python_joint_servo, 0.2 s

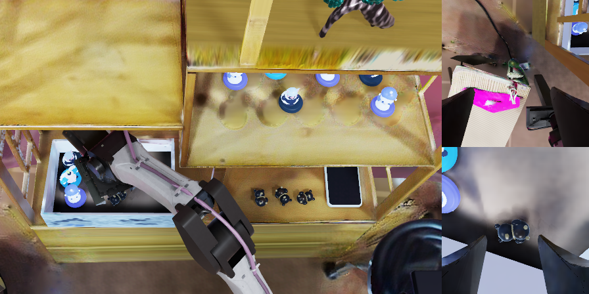R joints 46 131 107 -52 5 17, 328 102 39, 23 11 -97, 47 -88 1, 59. L joints 35 99 124 -93 17 33, 280 391 308, 45 -4 -89, -3 -100 3, 87. Camera -110 -6 1166, 43 -10 -90, -3 -100 9
right.servo_j([0.802, 2.281, 1.864, -0.911, 0.086, 0.301])
right.gripper.move(0.059)
left.servo_j([0.617, 1.732, 2.164, -1.629, 0.296, 0.581])
left.gripper.move(0.087)

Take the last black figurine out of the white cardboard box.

right.servo_j([0.805, 2.284, 1.832, -0.872, 0.093, 0.302])
right.gripper.move(0.060)
